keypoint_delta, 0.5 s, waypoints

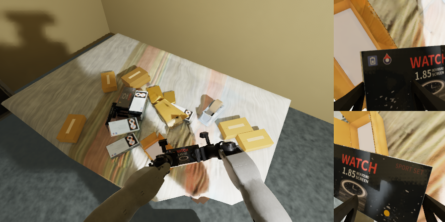R 162 856 360, -57 78 27, 79 42 44, 79. L 19 856 335, 21 83 51, 95 -29 8, 57. Base. Camera 1045, 0 80 60, 100 0 0

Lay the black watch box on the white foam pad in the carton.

R494497500500497500491497497 L505498499502500498511500500 B504524472
